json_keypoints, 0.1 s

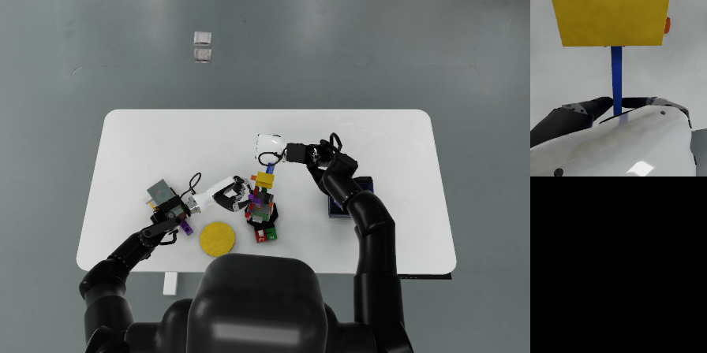R 550 -52 131, 20 -4 -98, 28 96 1, 7, tips -20 121 199, -21 156 219, -32 110 174, -53 115 167, -72 125 156. L 397 9 189, -32 -93 16, 94 -34 -5, 13, tips 30 117 189, 33 168 199, 39 126 149, 60 131 142, 82 135 135. Camera 15 -40 1221, 40 1 -92, -2 -100 -2
{"right": {"points": [526.0, -47.2, 248.3, 546.0, -65.3, 130.6, 553.3, -39.7, 130.9], "thumb": [-19.8, 120.9, 198.5], "index": [-20.6, 156.1, 218.9], "middle": [-31.6, 109.7, 174.1], "ring": [-52.9, 115.2, 167.2], "little": [-72.0, 125.0, 156.4]}, "left": {"points": [435.8, 121.4, 170.1, 412.2, 4.0, 188.1, 381.5, 14.9, 189.6], "thumb": [30.3, 117.3, 189.4], "index": [32.8, 167.7, 199.0], "middle": [38.7, 126.3, 148.5], "ring": [60.3, 130.7, 141.8], "little": [81.5, 134.5, 135.4]}}

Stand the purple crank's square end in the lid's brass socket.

{"right": {"points": [526.1, -47.4, 248.2, 547.0, -62.2, 130.6, 552.5, -43.0, 130.8], "thumb": [-19.6, 120.1, 199.0], "index": [-20.7, 155.9, 218.9], "middle": [-31.6, 109.7, 174.0], "ring": [-52.9, 115.2, 167.1]}, "left": {"points": [435.4, 121.4, 165.4, 406.1, 6.1, 183.8, 387.3, 12.8, 184.8], "thumb": [30.3, 117.1, 189.4], "index": [32.8, 168.6, 199.2]}}
